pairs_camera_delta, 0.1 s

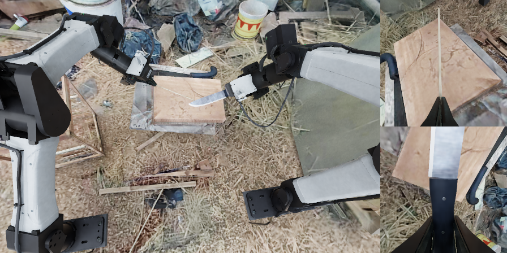R 165 -136 591, -42 5 91, -44 -88 -15, 24. L -130 -151 589, 70 38 60, -39 91 -13, 2. Camera 797, 5 -40 -92

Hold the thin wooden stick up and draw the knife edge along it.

R: position x=-4 y=+2 z=-5 rotation rx=-1.0 ry=+0.6 rz=+2.1 grip=-24 | L: position x=-6 y=+4 z=+2 rotation rx=+0.1 ry=-0.8 rz=+0.3 grip=-2
